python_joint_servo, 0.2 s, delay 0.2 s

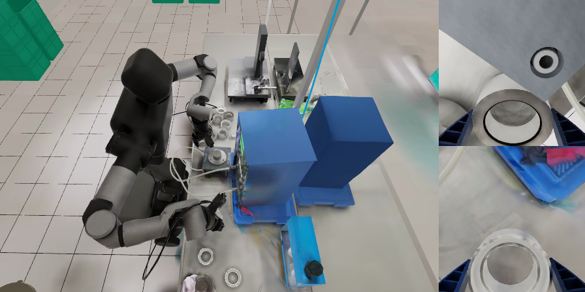R joints 27 -87 -27 -117 79 -67 50, 293 -374 157, 23 30 -92, 79 -61 0, 70. L joints -75 53 -89 -134 -116 -77 -137, 206 118 37, 0 1 -100, -81 -58 0, 68. Camera 320 -664 1143, -1 57 -82, 100 2 0
right.servo_j([0.476, -1.514, -0.479, -2.044, 1.382, -1.164, 0.873])
right.gripper.move(0.070)
left.servo_j([-1.305, 0.930, -1.561, -2.341, -2.026, -1.348, -2.388])
left.gripper.move(0.068)

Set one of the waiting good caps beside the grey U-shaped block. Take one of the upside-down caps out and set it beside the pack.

right.servo_j([0.314, -1.681, -0.324, -2.032, 1.123, -1.207, 0.370])
right.gripper.move(0.029)
left.servo_j([-1.358, 0.932, -1.623, -2.339, -2.025, -1.289, -2.403])
left.gripper.move(0.083)
